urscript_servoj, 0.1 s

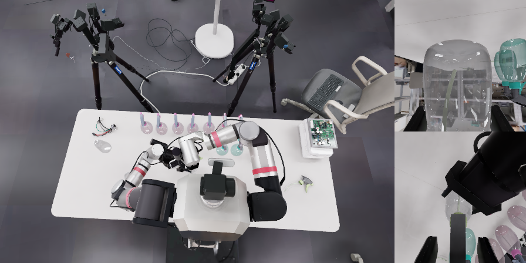R joints -113 -19 84 -103 -89 78 -95, 203 96 291, 0 0 -100, 90 43 0, 42. L joints -14 39 -20 -95 96 71 8, 203 98 158, -17 -84 -52, 98 -20 1, 65. Camera -6 52 1386, 32 2 -95, 5 -100 0
servoj([-1.9679, -0.3347, 1.4717, -1.7933, -1.5448, 1.3623, -1.6602]) # right
rq_move(133) # right
servoj([-0.2528, 0.6873, -0.3560, -1.6574, 1.6732, 1.2330, 0.1424]) # left
rq_move(66) # left

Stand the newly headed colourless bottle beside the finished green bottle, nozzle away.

servoj([-1.9775, -0.3425, 1.4575, -1.7983, -1.5598, 1.3720, -1.6608]) # right
rq_move(132) # right
rq_move(184) # left
